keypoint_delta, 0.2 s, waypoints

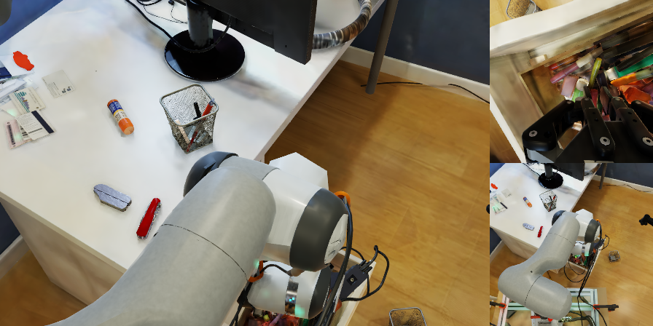R 159 1217 562, 13 99 10, -75 17 -64, 20. Camera 900, 0 78 62, 100 0 0

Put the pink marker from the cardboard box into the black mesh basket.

R500500500496501497503499503
